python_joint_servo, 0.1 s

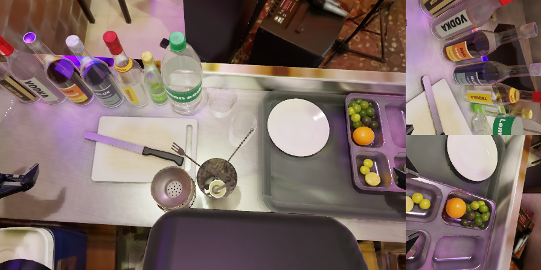R joints 24 -20 -31 -144 43 76 88, 288 -427 166, 57 16 -81, 27 -96 1, 66. L joints 35 7 55 -143 -2 45 -72, 260 440 194, 78 -27 -57, -37 -93 -6, 107. Camera 139 32 810, 29 2 -96, 7 -100 0
right.servo_j([0.412, -0.351, -0.535, -2.516, 0.748, 1.332, 1.531])
right.gripper.move(0.066)
left.servo_j([0.603, 0.130, 0.958, -2.496, -0.037, 0.781, -1.265])
left.gripper.move(0.107)

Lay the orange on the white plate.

right.servo_j([0.240, -0.240, -0.376, -2.393, 0.799, 1.371, 1.324])
right.gripper.move(0.053)
